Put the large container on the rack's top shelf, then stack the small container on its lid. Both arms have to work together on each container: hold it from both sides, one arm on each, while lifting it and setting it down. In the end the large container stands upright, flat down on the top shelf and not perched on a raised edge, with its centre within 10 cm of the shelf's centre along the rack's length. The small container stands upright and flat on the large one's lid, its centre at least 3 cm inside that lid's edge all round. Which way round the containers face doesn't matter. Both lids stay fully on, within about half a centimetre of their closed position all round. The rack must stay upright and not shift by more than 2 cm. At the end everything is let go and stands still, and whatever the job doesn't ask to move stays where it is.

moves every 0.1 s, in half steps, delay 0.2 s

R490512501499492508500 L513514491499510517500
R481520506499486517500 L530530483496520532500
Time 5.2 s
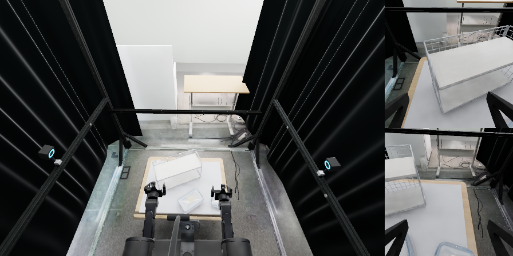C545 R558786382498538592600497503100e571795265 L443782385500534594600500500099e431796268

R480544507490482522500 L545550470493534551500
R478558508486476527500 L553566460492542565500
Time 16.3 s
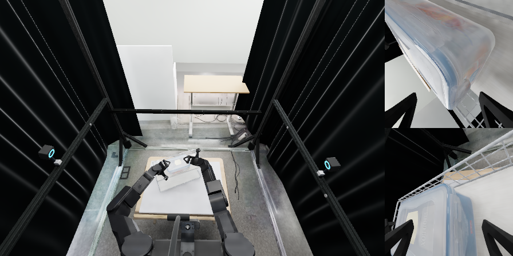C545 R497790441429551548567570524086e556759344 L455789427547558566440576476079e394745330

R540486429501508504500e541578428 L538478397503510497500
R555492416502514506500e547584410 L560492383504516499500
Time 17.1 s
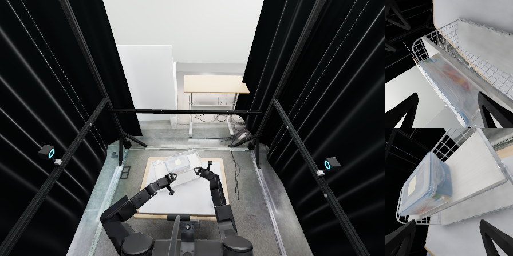C545 R519791414436547561567573513079e570785311 L476789398557554562437577490075e391751321

R604562419500522503500 L589582469498514501500
R604564419498522504494 L591582468498514501500
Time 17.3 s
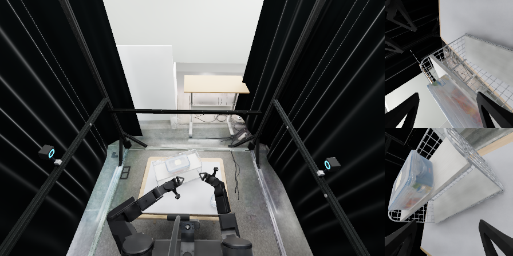C545 R530798406441547565567574507078e575789300 L489795394562552559438578496073e397757323

R606568418497522503494 L591584468500514503500
R607568419497520503494 L592584466498514501494
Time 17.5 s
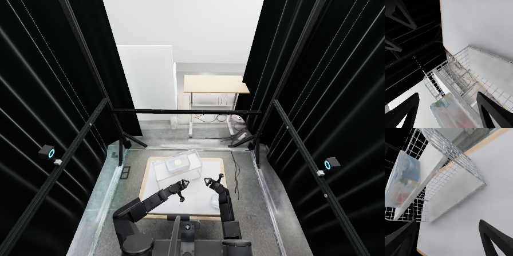C545 R540804399445546570566575503076e578792289 L499801392565551556438579501073e403761326

R609570418495520504500 L589584469498514501494
R612572418496522501500e513496405 L588586470500514503495
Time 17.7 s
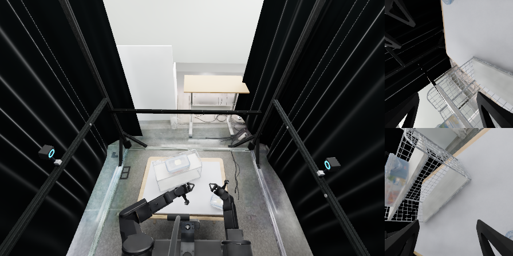C545 R549810391449545574564576498071e580792278 L509807389569550553439579506072e411765327

R609576418494522502500e509492411 L586586471500512503500
R599580421491522505495 L577582474500510503500
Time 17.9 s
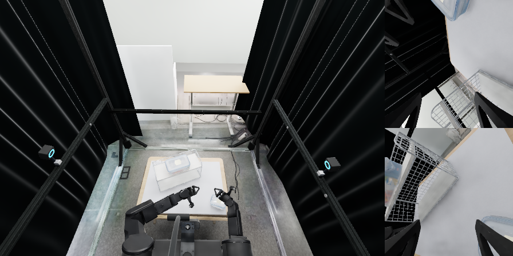C545 R559815383453543577563577495069e583792269 L519813386572548549440579511067e419768329

R591576425493520504500 L567576474498510504500
R575558444494516502500 L544564481498506504500
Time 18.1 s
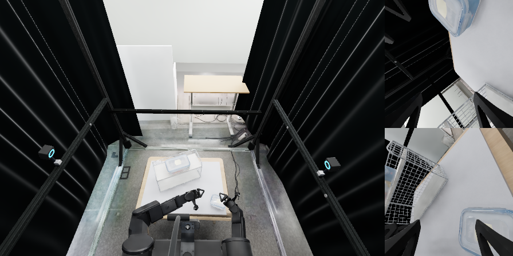C545 R569821376458542580562578491068e583792261 L529819383575547546441580515066e427771330

R560552454491512502500 L529554488500504506500
R535530473496506501500 L509538492
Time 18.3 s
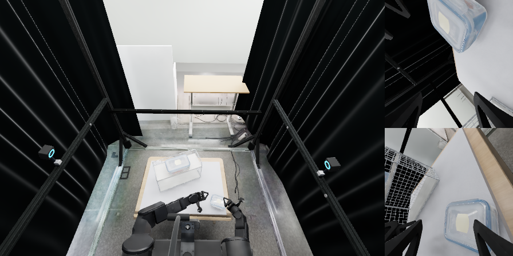C545 R576826370462542582560579487064e584790255 L537824381577546543442580518066e434773330

R521520485 L496524495
R512512490 L490514498
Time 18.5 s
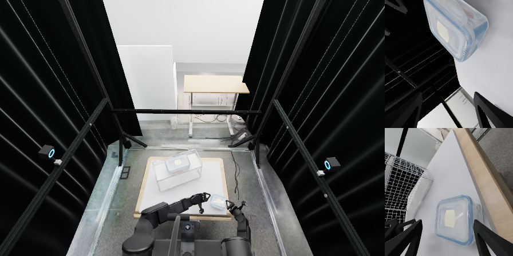C545 R580829367464543583559579485064e585790253 L540828380578547542442579519066e438774331

R511510491 L492514497
R511510491 L490514498
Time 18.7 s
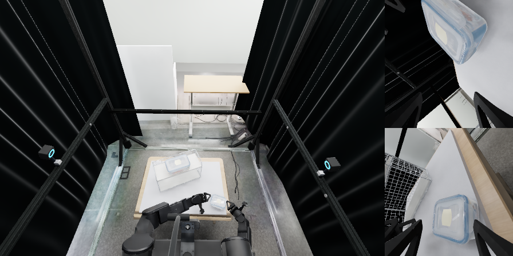C545 R581830367464543583559579485064e585790253 L541828380577547542442579519066e439774331

R511510491 L490514498
R509510492 L492512497
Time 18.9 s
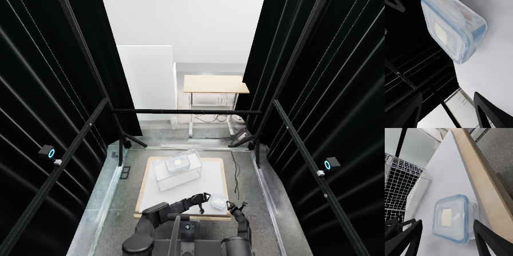C545 R581830367464543583559579484064e585790253 L540829380577547542441579519066e439774331

R506508495 L496508495
R503502497
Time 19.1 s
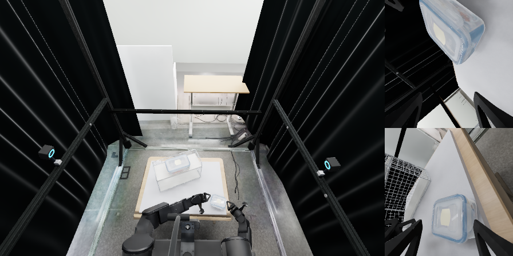C545 R581830366465544583559579484064e585789252 L540829380577548542441579518066e439774331

hold
hold
